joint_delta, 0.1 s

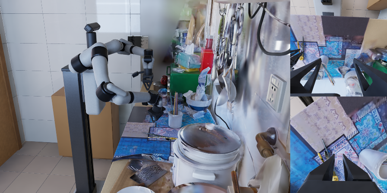R joints -31 45 -51 -107 -29 -15 -72, 373 -54 86, -15 30 -94, 59 79 16, 23. L joints -19 82 -17 -142 -20 -47 -85, 311 181 230, 1 0 -100, -2 100 0, 89. Camera 451 -1475 765, -9 93 -34, 100 10 0

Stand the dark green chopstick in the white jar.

R486534427441355502497500 L500500501504500496501499
